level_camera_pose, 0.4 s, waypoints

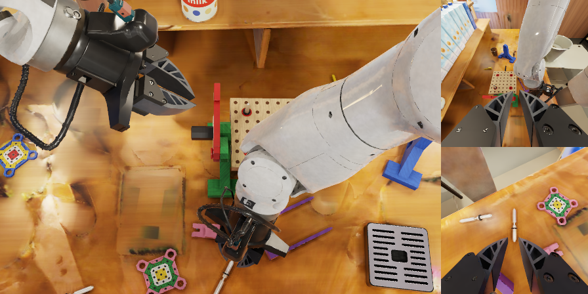R 29 745 126, -20 90 -38, -88 0 48, 21. L -44 434 265, 69 72 1, 3 -1 -100, 22. Camera 784, 0 91 42, 100 0 0
R507686282480590462412500548021 L489609316569572501503499400022

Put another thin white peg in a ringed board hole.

R505692279479590462412500548022 L489608316569572501503499400020
